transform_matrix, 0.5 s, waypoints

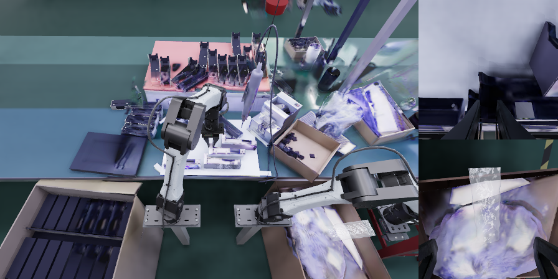R -24 -604 9, 1 -12 -99, -100 -8 0, 97. L 285 23 62, -31 0 -95, 1 -100 -1, 17. Camera -197 44 843, 54 -2 -84, -1 -100 1
right matrix: 0.079 -0.997 0.009 -0.024 -0.989 -0.080 -0.122 -0.604 0.122 0.001 -0.992 0.009; gripper: 0.097
left matrix: 0.951 0.006 -0.310 0.285 0.008 -1.000 0.005 0.023 -0.310 -0.007 -0.951 0.062; gripper: 0.017

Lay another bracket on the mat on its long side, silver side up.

right matrix: 0.079 -0.997 0.009 -0.024 -0.989 -0.080 -0.122 -0.604 0.123 0.001 -0.992 0.010; gripper: 0.098
left matrix: 0.938 0.003 -0.347 0.276 0.004 -1.000 0.002 0.020 -0.347 -0.003 -0.938 0.065; gripper: 0.003
